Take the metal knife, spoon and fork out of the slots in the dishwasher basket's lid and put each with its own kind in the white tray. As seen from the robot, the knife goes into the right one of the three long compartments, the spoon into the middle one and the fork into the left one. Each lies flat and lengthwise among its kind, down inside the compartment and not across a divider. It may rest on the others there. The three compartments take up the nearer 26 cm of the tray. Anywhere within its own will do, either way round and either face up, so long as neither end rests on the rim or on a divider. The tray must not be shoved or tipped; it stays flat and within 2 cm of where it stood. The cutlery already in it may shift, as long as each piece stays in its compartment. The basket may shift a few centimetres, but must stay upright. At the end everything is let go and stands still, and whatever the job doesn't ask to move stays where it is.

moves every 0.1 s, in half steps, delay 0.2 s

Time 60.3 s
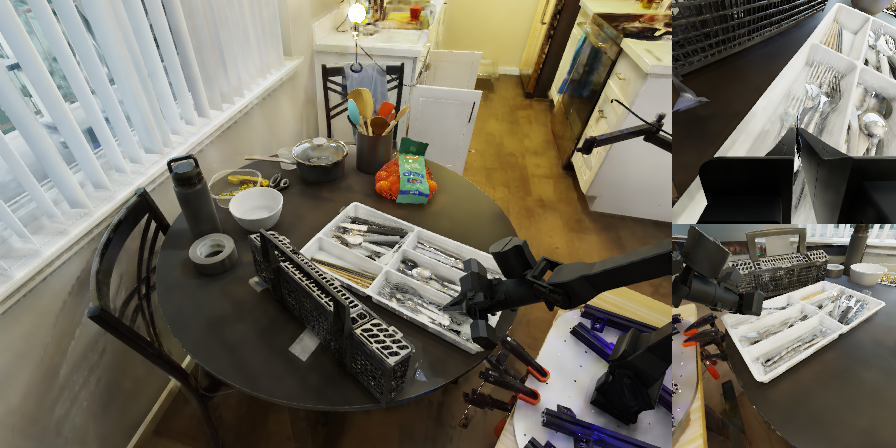C540 R559670373429567522517486597001

R501504498498498499513
hold
hold
hold
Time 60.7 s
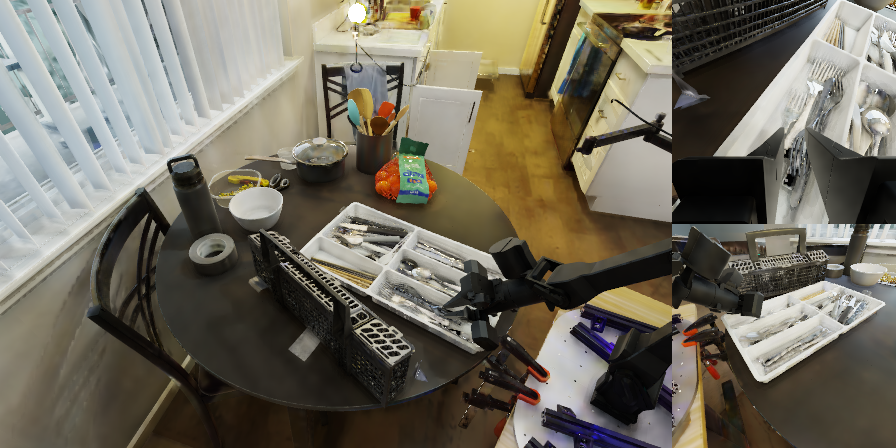C540 R560671372429567521517487598019

hold
R500486500500500500505
R502476501501502498505
R503470503499502497500
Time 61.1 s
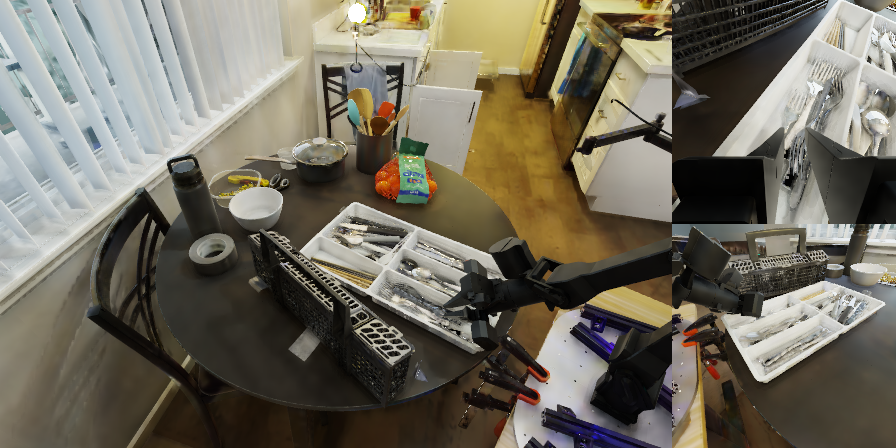C540 R560671372429567521517487598020

R503470503499502496500
R503476503
R503478503499502496510
R506476506500504494510
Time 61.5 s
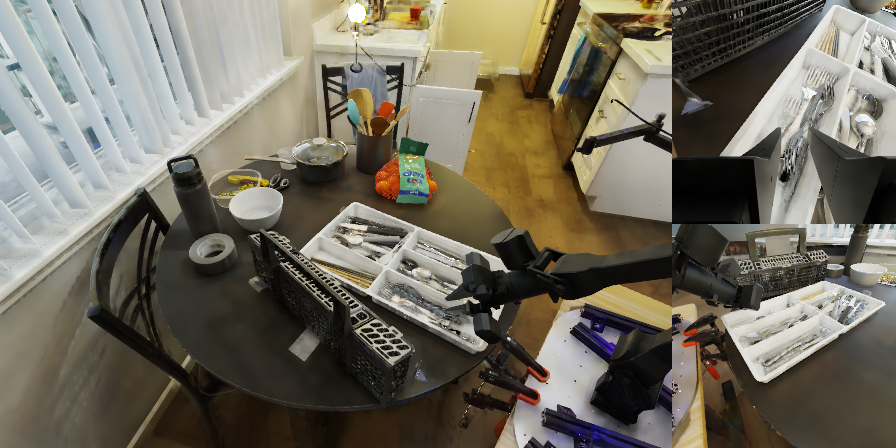C540 R560665373431569522517487598024

R506472508500506494505
R506472506498504493500
R508472507498504493500
R509474505498504493500
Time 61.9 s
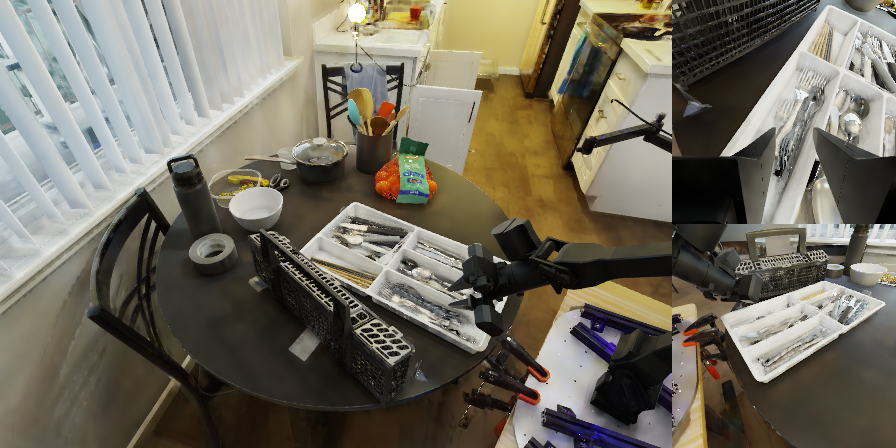C540 R561661374434572524519486597034

R508474507498506493511
R508474507498504493511
R509474510499504491505
R509472510499506491500
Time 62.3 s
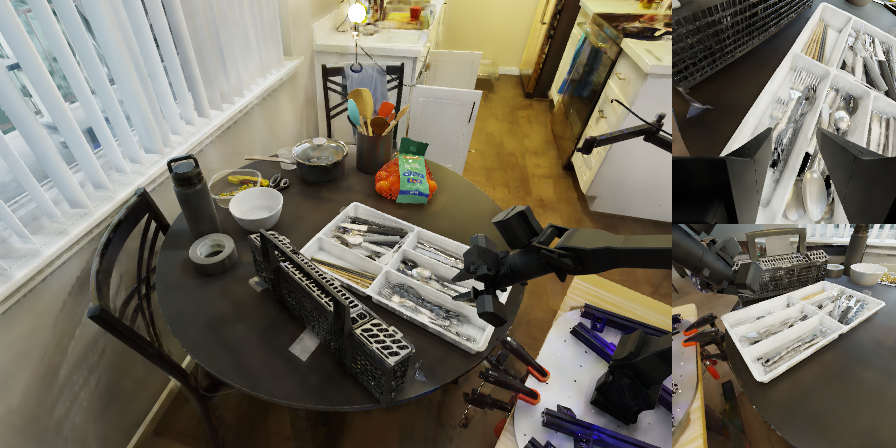C540 R563655375439575524521486597044

R508476507499506491500
R505488504
R501496503
hold
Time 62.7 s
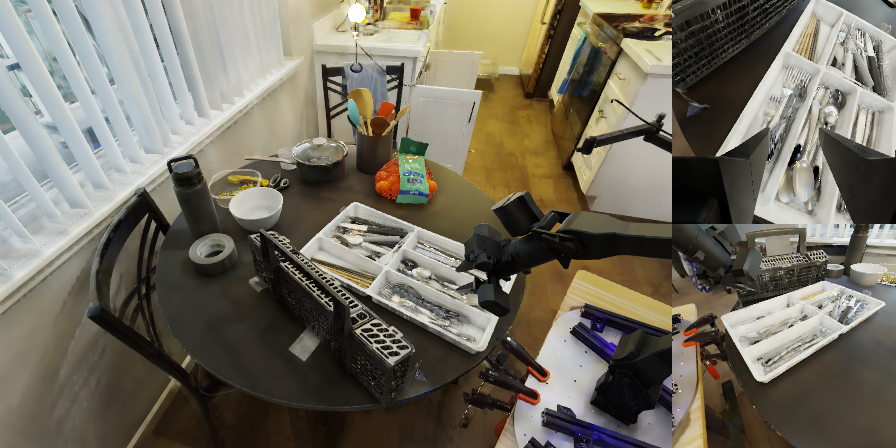C540 R564650377444579526524485596045

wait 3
R499512502494508498495
R497524503487516495495
R496526501487516495490
R496522501489516496490
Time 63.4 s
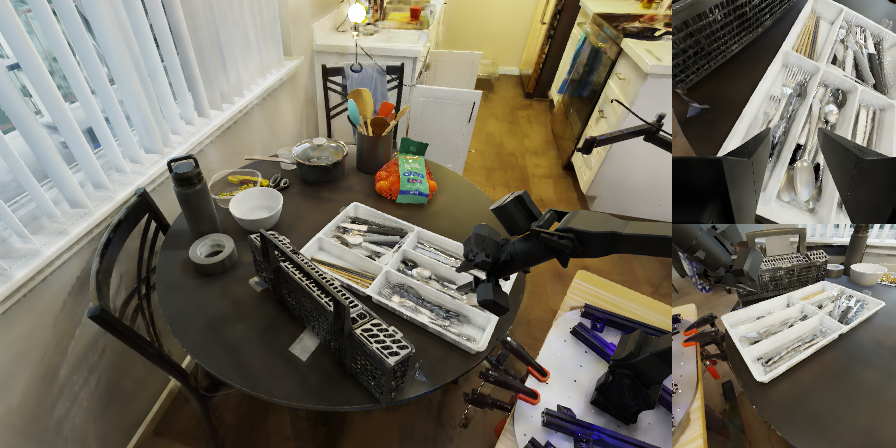C540 R564651377446580526527487596040

R497524501489516496490
R497522503489516496491
R495518502491514497490
R497518503492512497494
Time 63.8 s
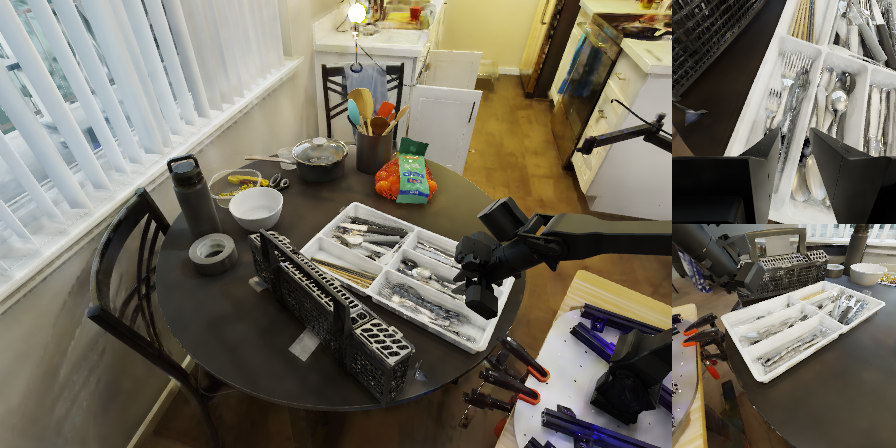C540 R564656377451583525536493593027

R497518501492512497492
R497514503494512498500
R497514501493510495500
R499512502494510498500
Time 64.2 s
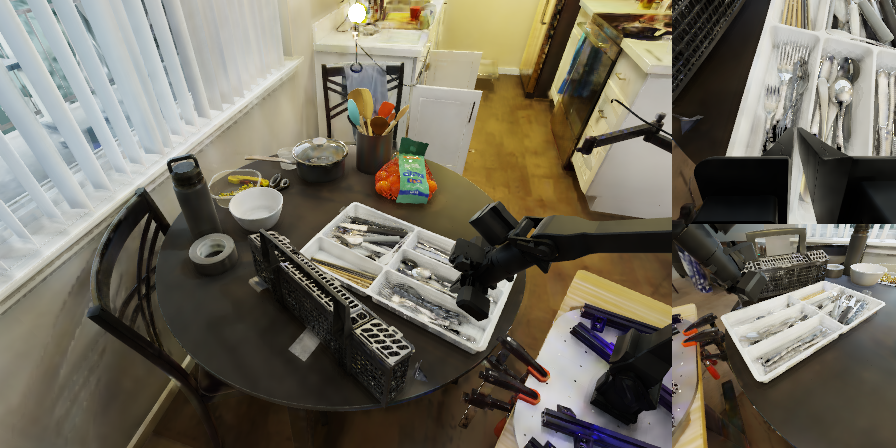C540 R563660377456586524545498589006

R497510501496508499500
R499510502496508499500
R500506500
R500506500496504499500
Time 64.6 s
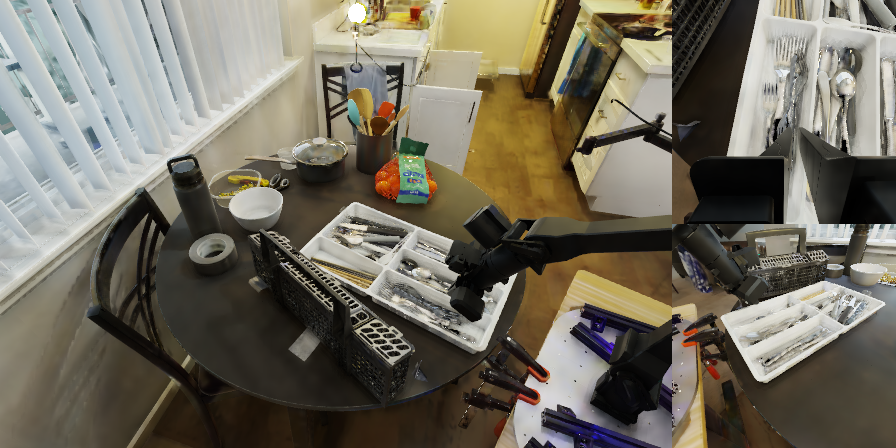C540 R563662378459588524551500586007

R497508501497506497500
R497510501497508497500
R498510499496506499500
R500510500496506499500
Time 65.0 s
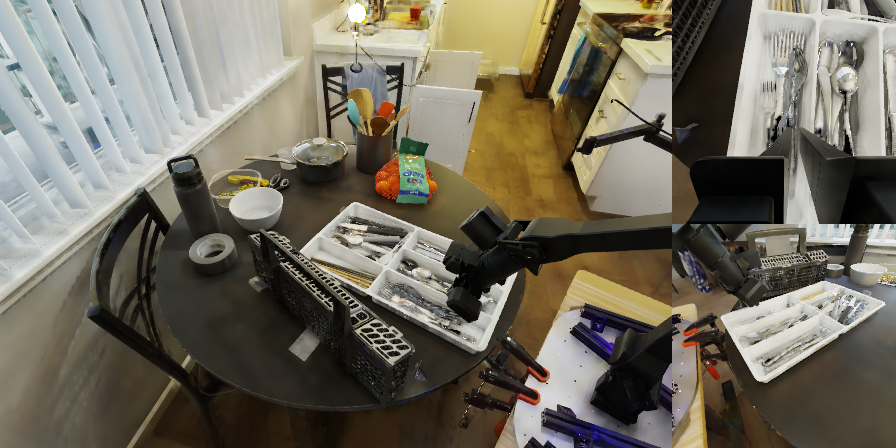C540 R563664378461589524554501584007

R497510501497506497500
R499510502497508497500
R497508501498508499500
R500508500496506499500
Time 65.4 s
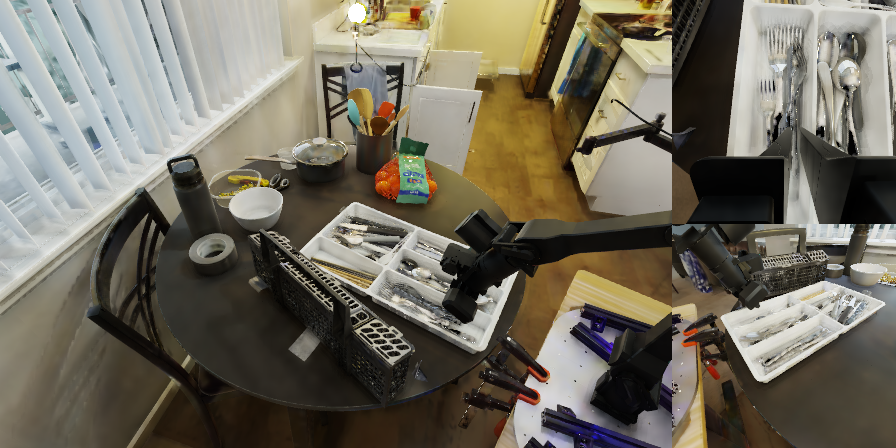C540 R562665378463590524558502582007

R500506500
hold
hold
hold
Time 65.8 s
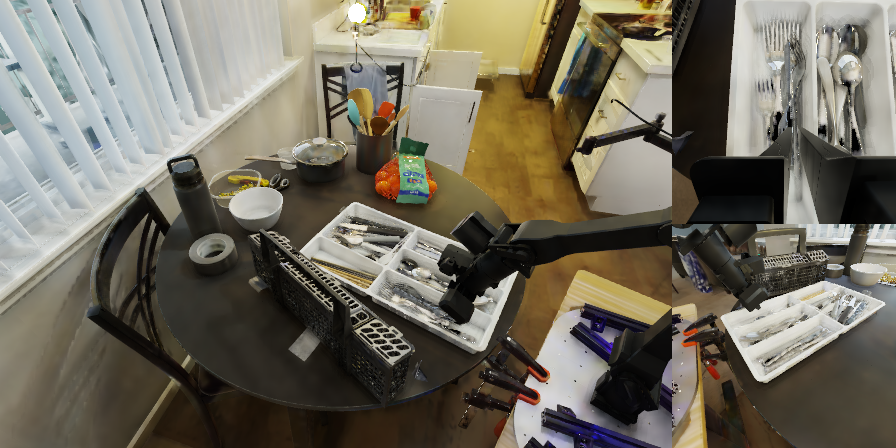C540 R562667378465591523561503580007

hold
R496500494499500497540
R489498490496500494540
R489498490496500494540
R488500492497500497537
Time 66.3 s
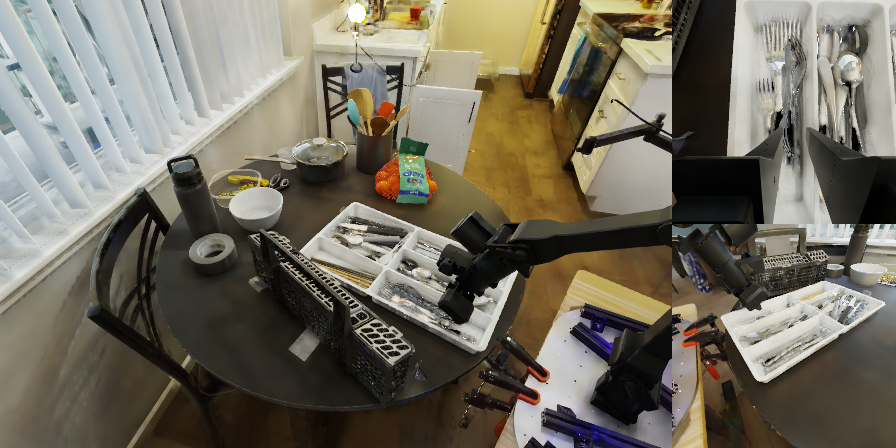C540 R561667377466591523561503580032

R491502490497500497523
R489498490498500495506
R490498492498500495500
R490500492
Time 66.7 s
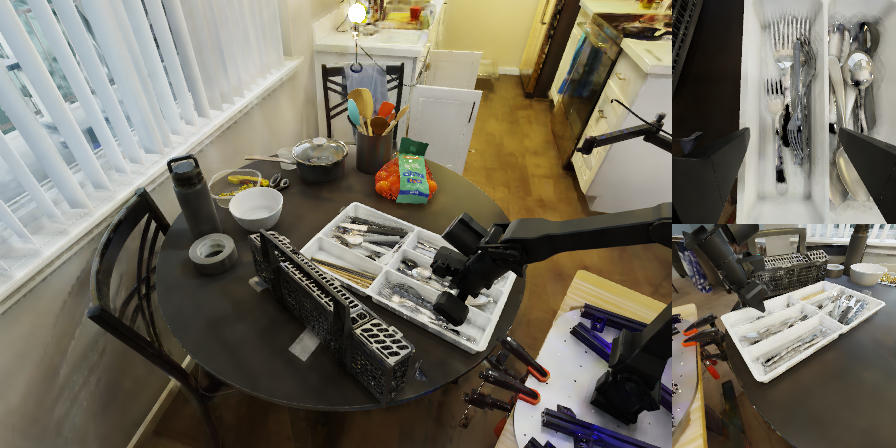C540 R560667375469593521561503579082

R492500493497500497500
R492500493
R493498495497500497500
R492500493
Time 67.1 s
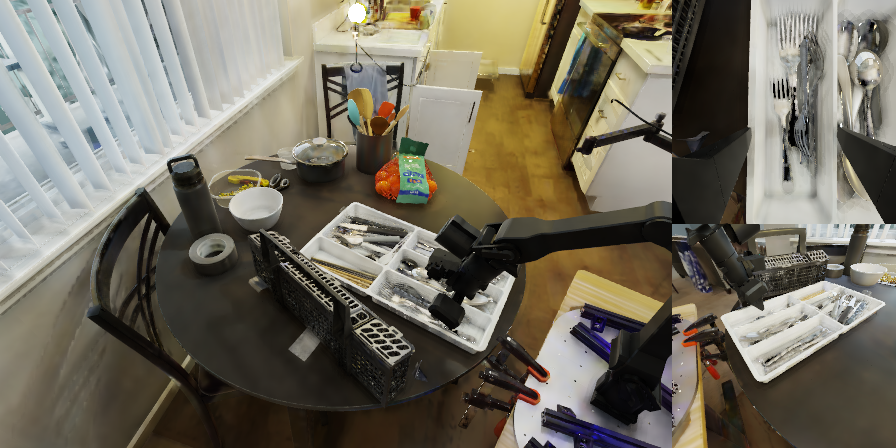C540 R558666374472594519561502579080

R494500494497500497500
R496502494
R495502496
R496502494
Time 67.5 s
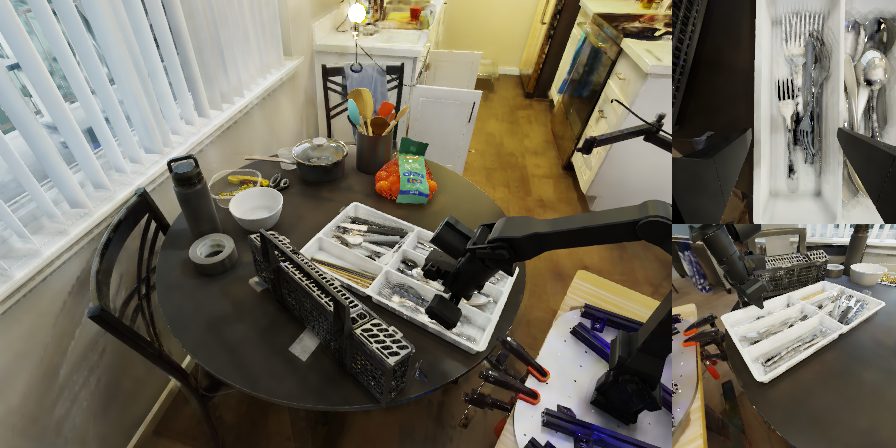C540 R556666373474595518561502579080

R494502494499498497500
R494502494
R493502495499500497500
R496504494
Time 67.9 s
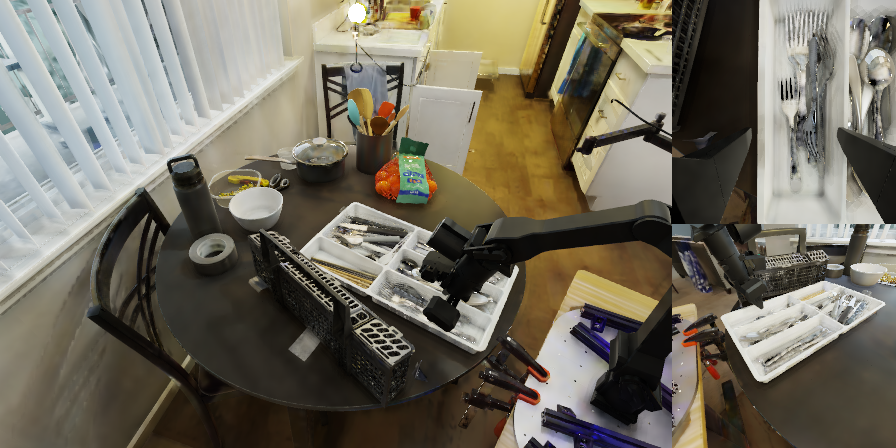C540 R556667372474595517561502579080

R494500498
hold
hold
hold
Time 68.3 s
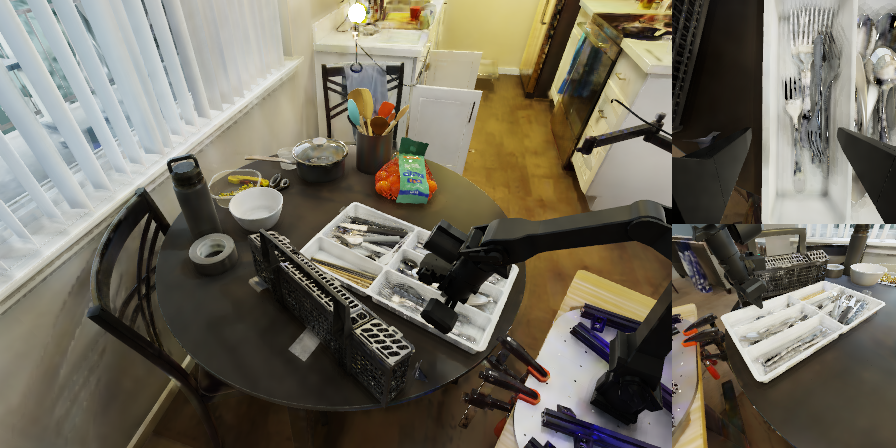C540 R555667371476596517561502579080

hold
R500514500
R500524500
R503520499
R503520499
R500524500
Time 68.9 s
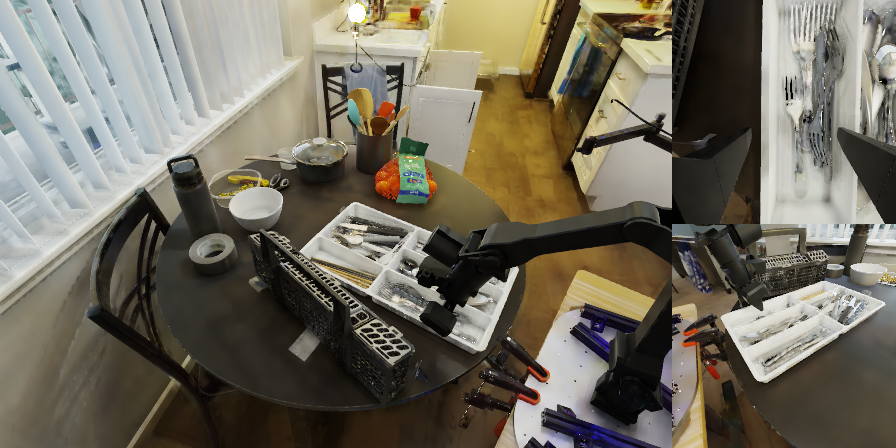C540 R555669371476596517561502579080

R500522500
R498518499
R500520500
R503516499
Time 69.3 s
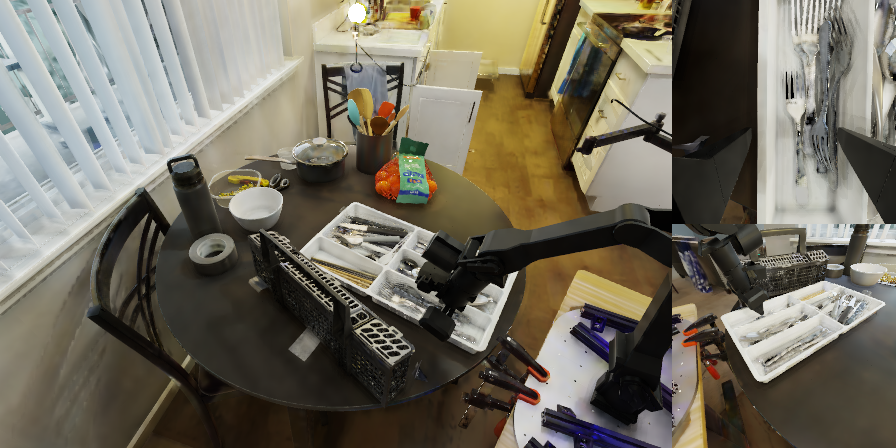C540 R555674371476596517561502579080

R500504500
R496498494
R491496488
R490494488
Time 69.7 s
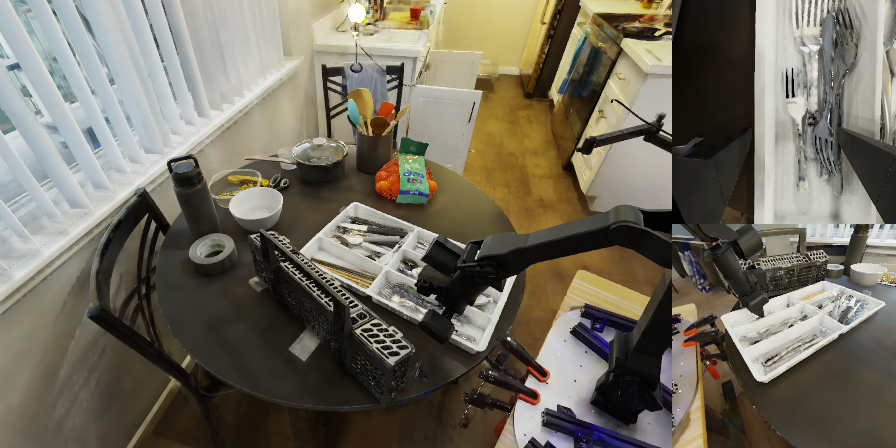C540 R555676371476596517561502579080

R490494486
R490496486
R489498483
R488502485
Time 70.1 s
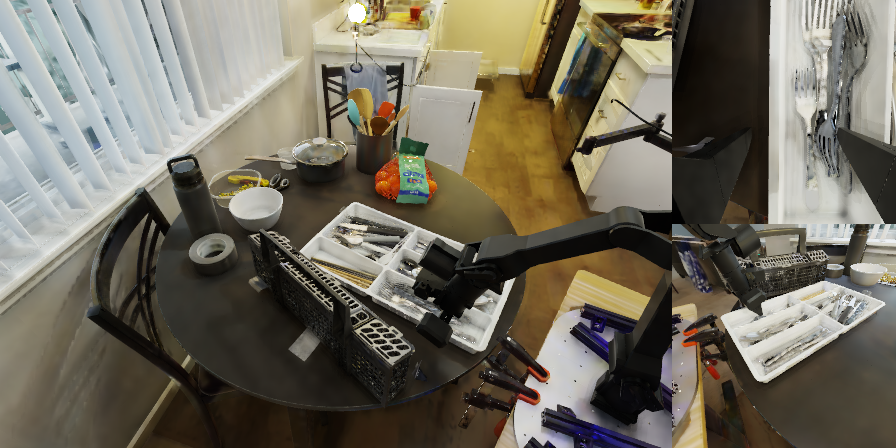C540 R553675368476596517561501579080

R490504486
R490506486
R491506488
R496506494
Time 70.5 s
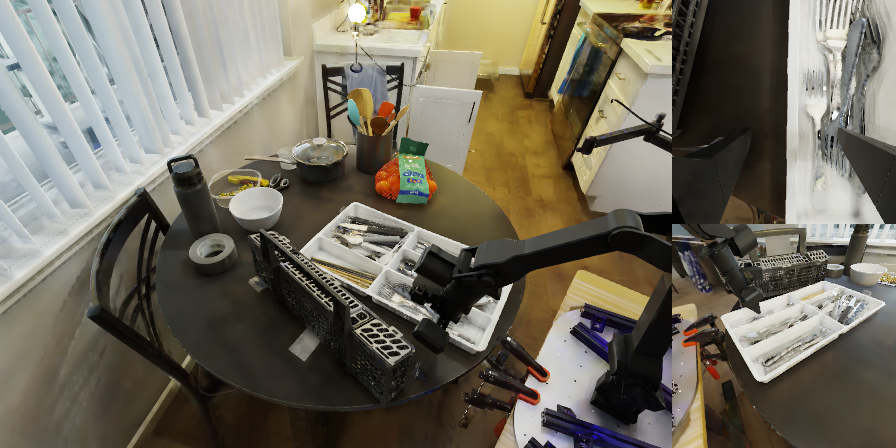C540 R551676365476596517561501579080

hold
R503488503
R504478501
R503470503
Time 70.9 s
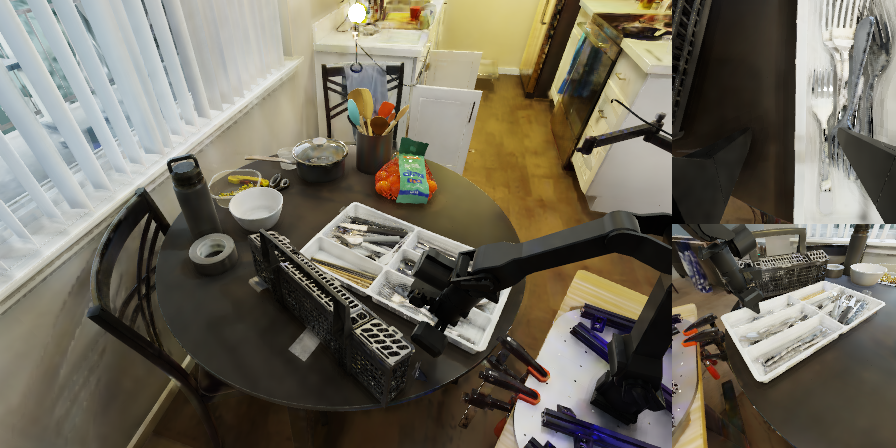C540 R550676364476596517561501579080

R503478503
R503478503
R503474503
R505470504
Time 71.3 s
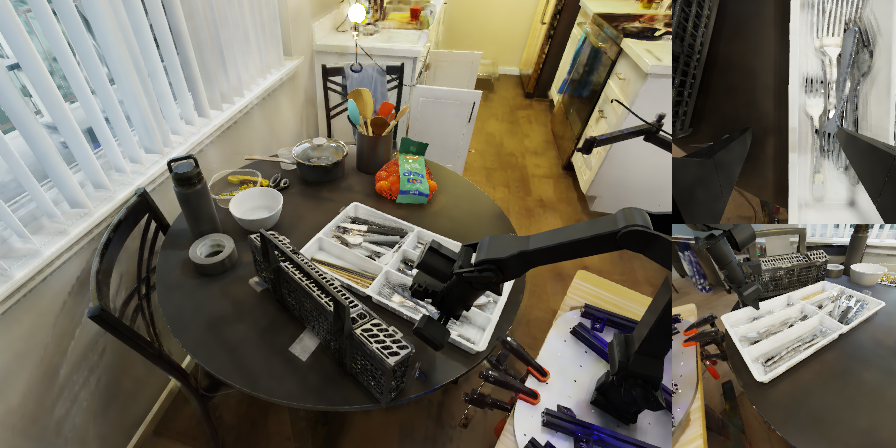C540 R551672365476596517561501579080

R505470504501500503500
R506470502
R503480503
R503478503501498503500
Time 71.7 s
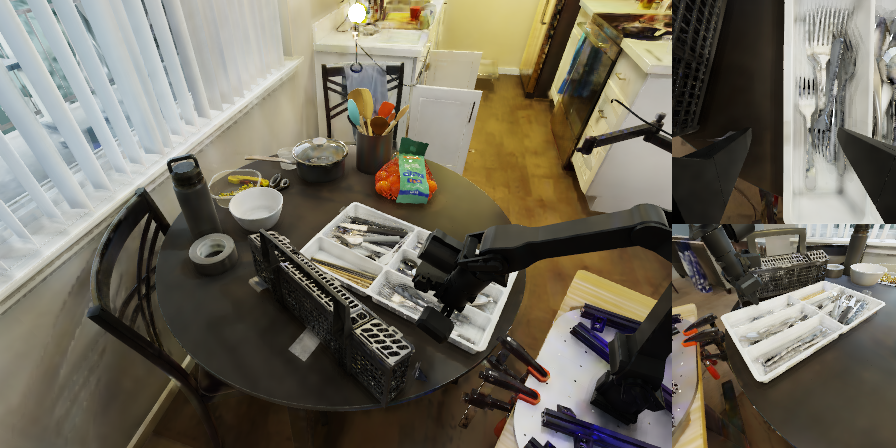C540 R552666366476595518562501579080

R507476505503498503500
R509470505502500505500
R509472503502500505500
R507470505
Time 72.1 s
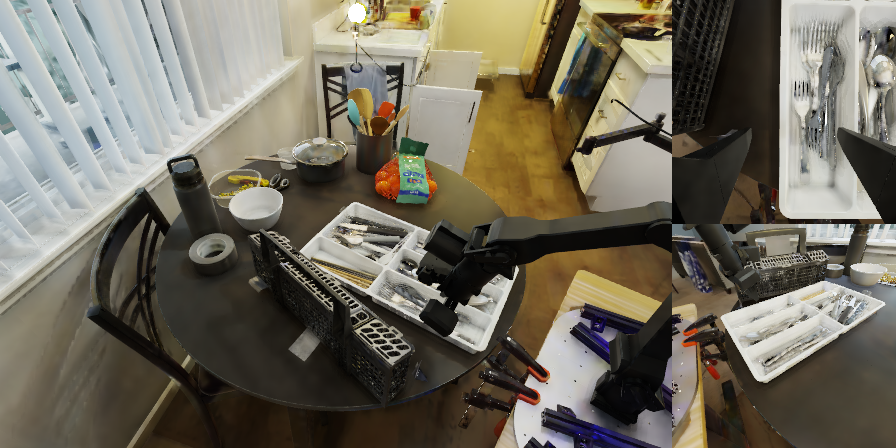C540 R552662367474595518561501579080

R505480504
R507480505503500503500
R511478504502500505500
R513472507504500506500
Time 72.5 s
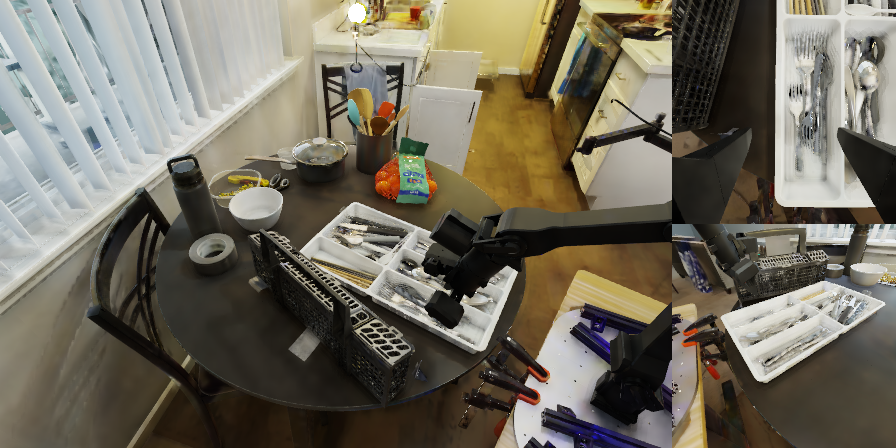C540 R554656368472594520561502579080

R513474505504500506500
R508484503
R504494499
hold
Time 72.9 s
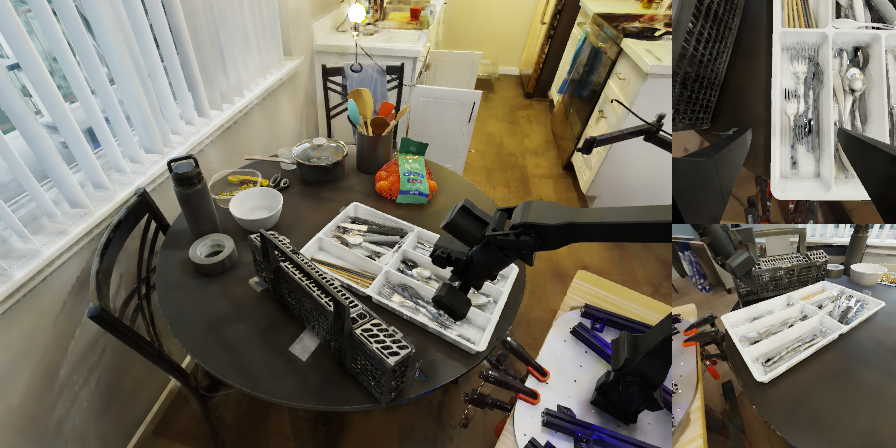C540 R556652369468592522561502579080

hold
hold
hold
R499510502498500499460
R499520504497500497460
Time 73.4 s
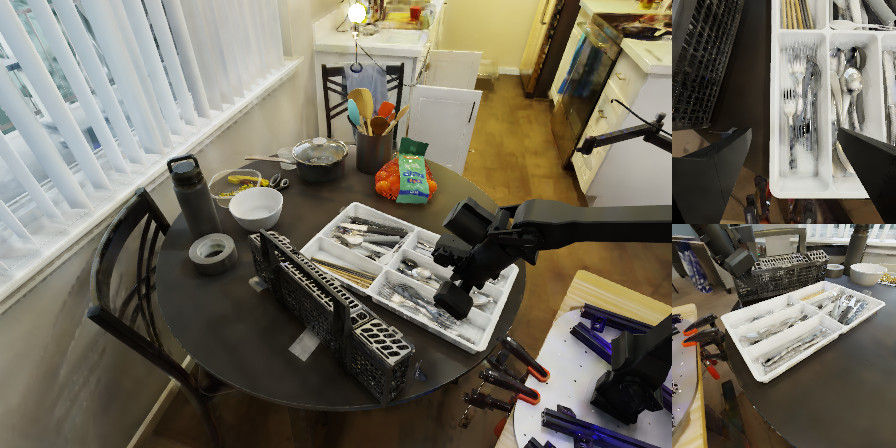C540 R556651369468592522561502579080

R500528506497500497460
R501530504498498495460
R501522503499500496478
R499522502
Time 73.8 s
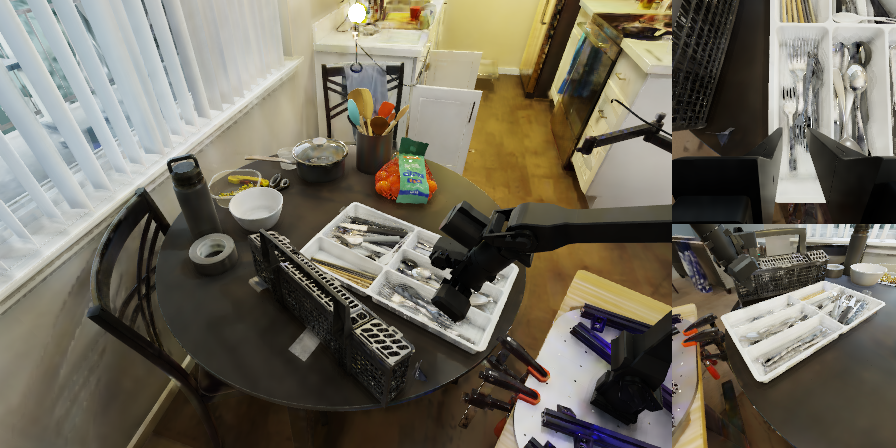C540 R556655370470593521561502579013

R499528504499500497500
R499524504
R501522503
R499526502499500497500
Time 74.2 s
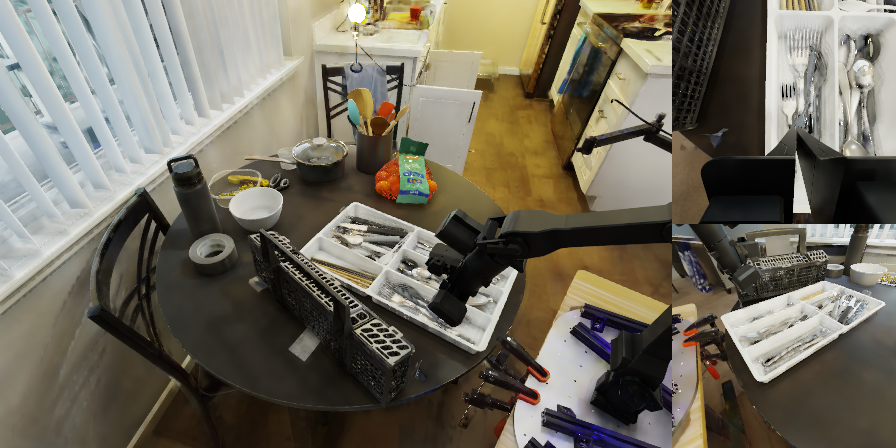C540 R556660370471594520561502579000

R501524503
R499522502
R502528501499500497500
R502524501
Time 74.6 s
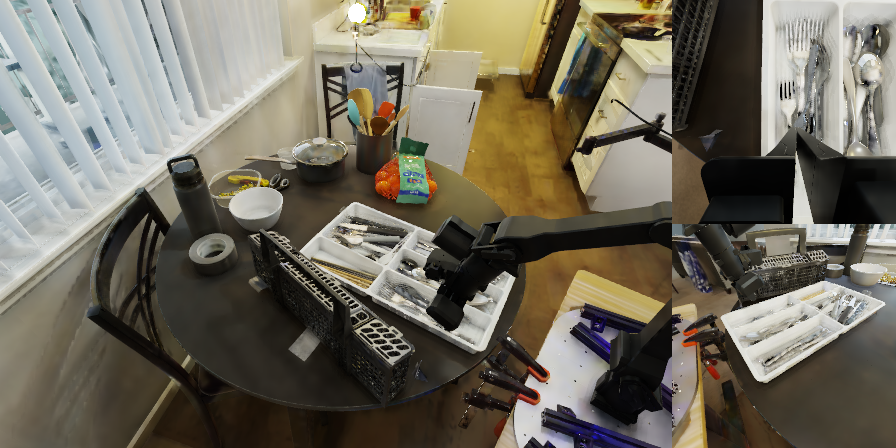C540 R556664371472594520561501579000

R503522503
R503526503
R501522503
R503520503
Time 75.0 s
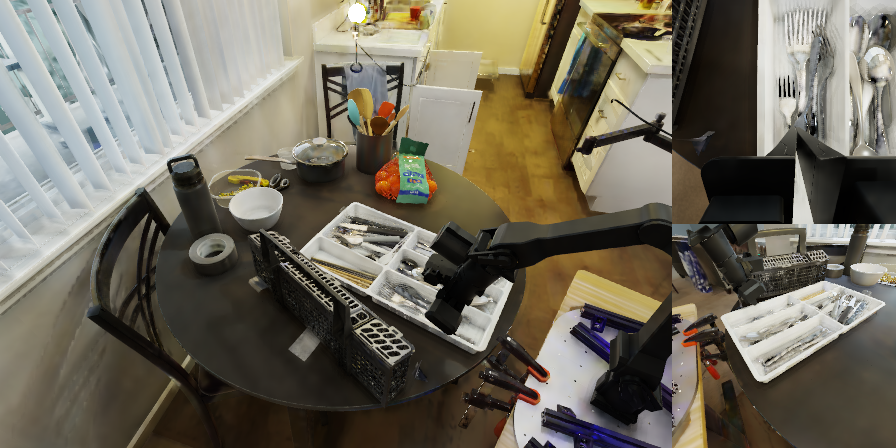C540 R557668371473594519561501579000

R504520506
R506520506
R507518509
R509516510
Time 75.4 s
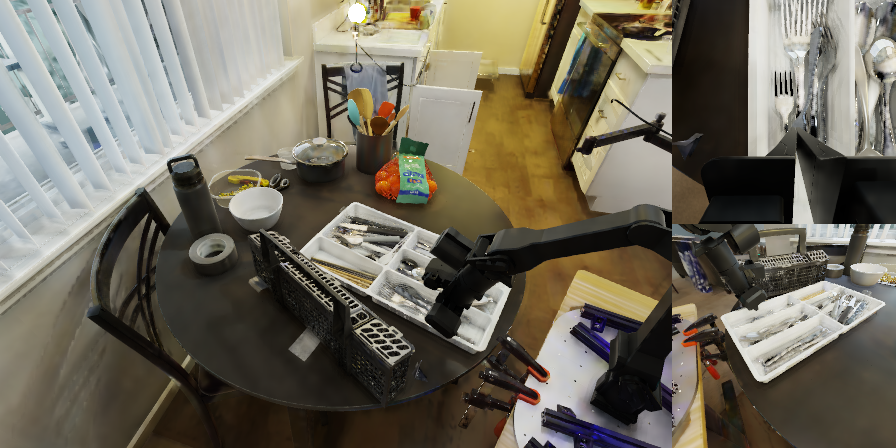C540 R557672372473594520561501579000

R507514509
R509514510
R509514510
R507512509
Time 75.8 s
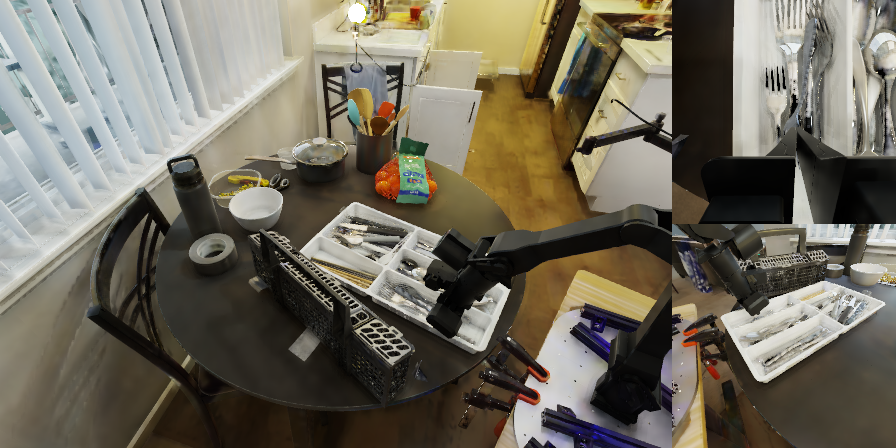C540 R559675374473594519561501579000

R506512506
R506510502
R503504499
R502490501498500499514
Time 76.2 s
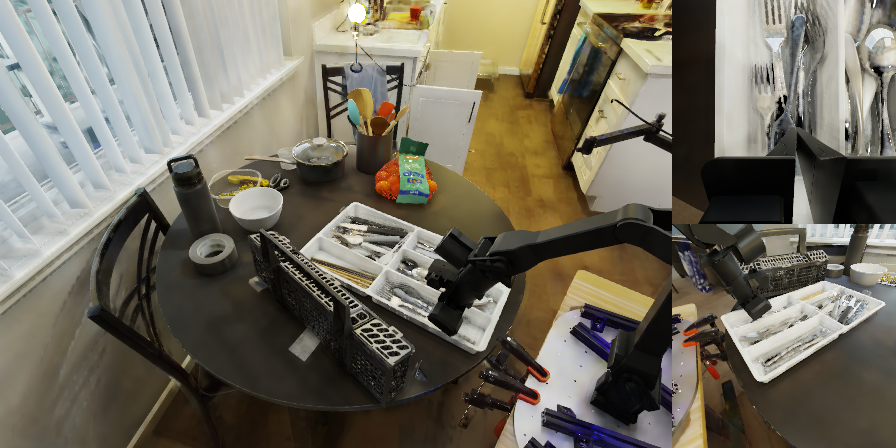C540 R560677376473594520562501579000

R502480501498500499506
R500472500500500500505
R501470498500500500507
R503470499502500501517
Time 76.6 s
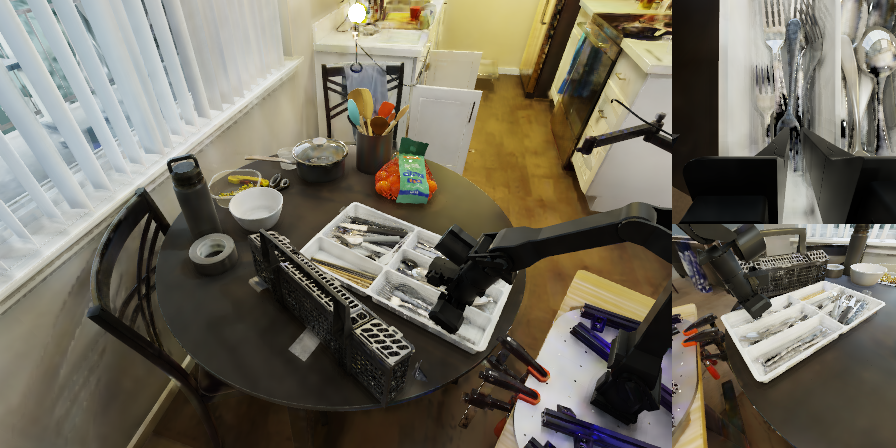C540 R560675376473595518562502579011

R500470500
R500470500
R502470501
R501478498
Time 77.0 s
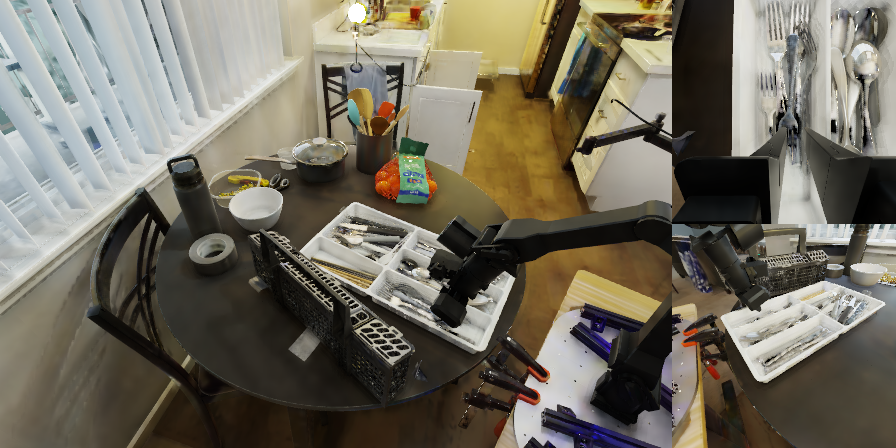C540 R560669376473594519561502579016

R501478498501500503519
R503474497503500503519
R504470495503500503508
R504470495
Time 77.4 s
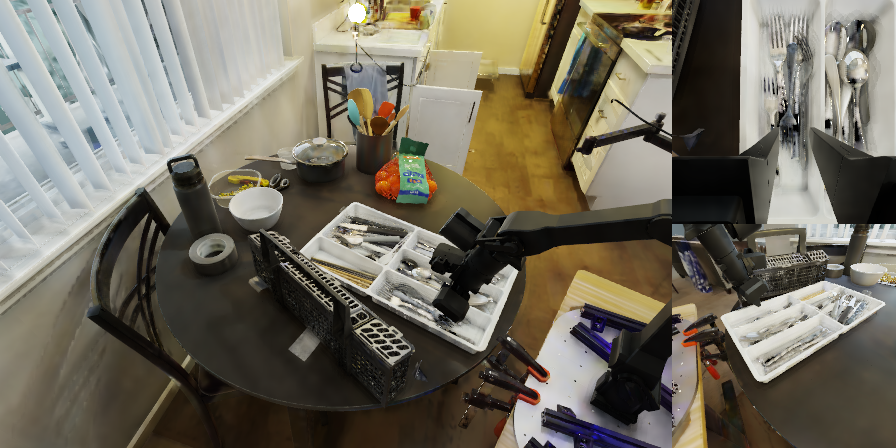C540 R560664376472594520561502579033

R504472495501500503500
R503480497
R504480495503500503515
R505476491504500506515
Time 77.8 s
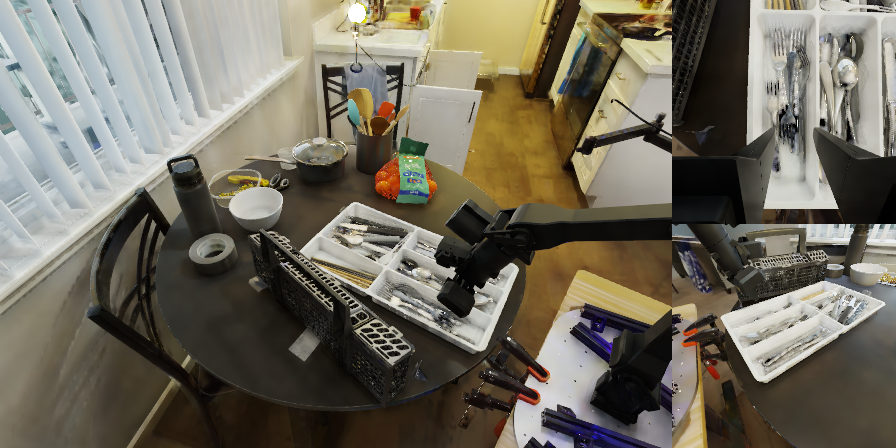C540 R561658375470593521561502579035

R507472492504500506505
R509472493504500506500
R506480494
R501492496
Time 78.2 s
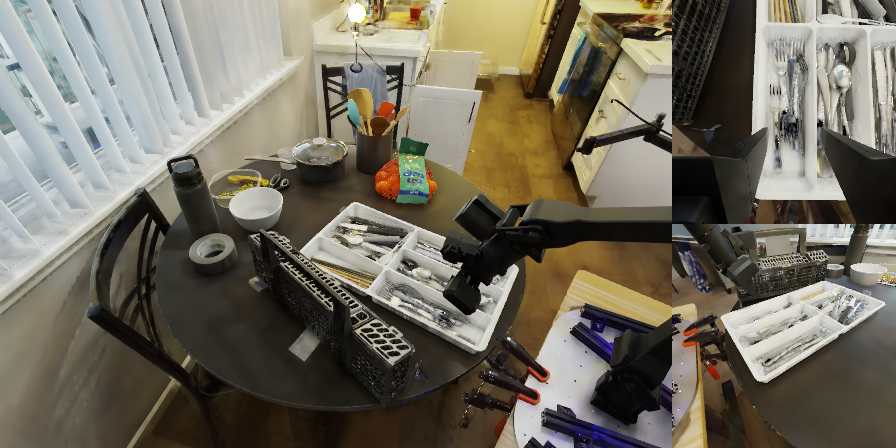C540 R561654374467592523560502580048

hold
hold
hold
hold
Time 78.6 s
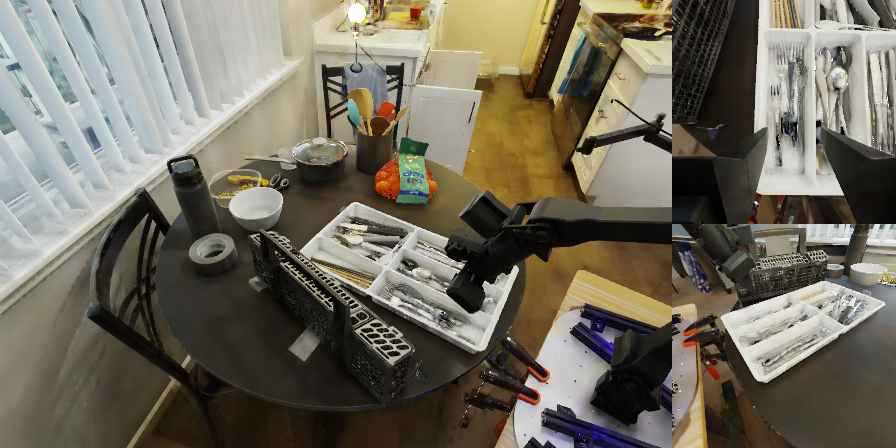C540 R562651373465591524560502580048

hold
hold
hold
hold
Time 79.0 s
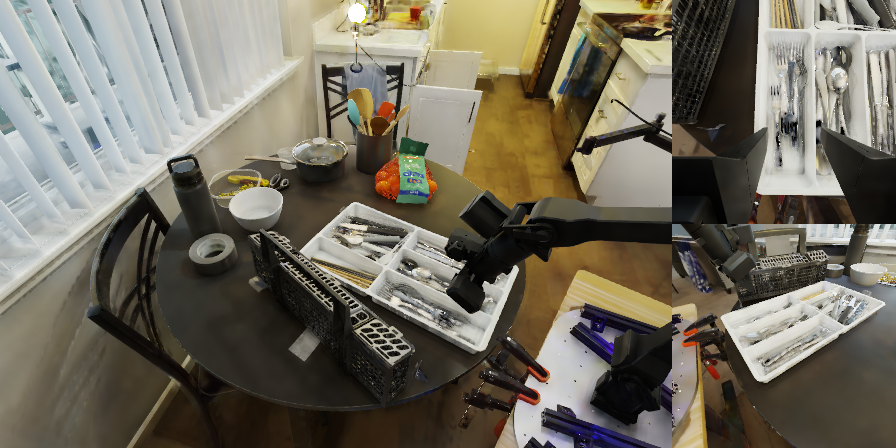C540 R562651373465591524561502580048

hold
hold
hold
hold
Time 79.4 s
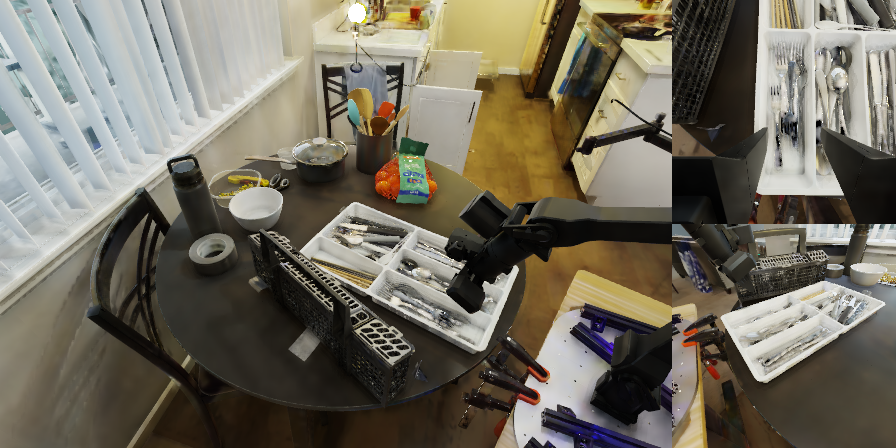C540 R562651373465591524561502580048

hold
hold
hold
hold
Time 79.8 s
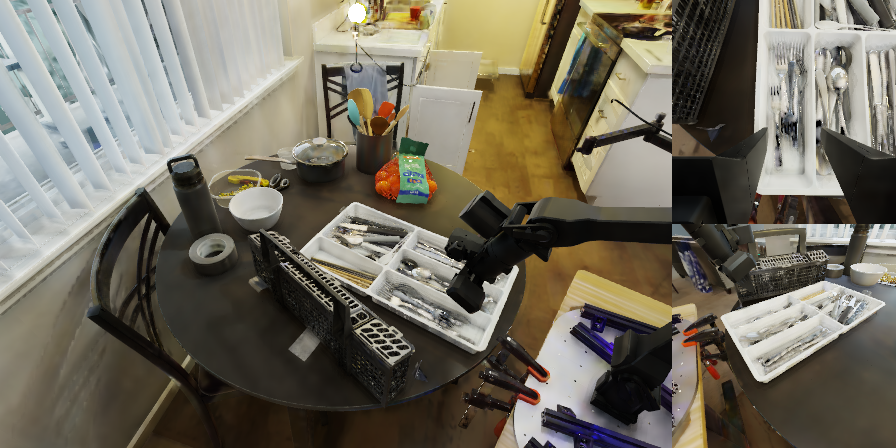C540 R562651373465591524561502580048

done
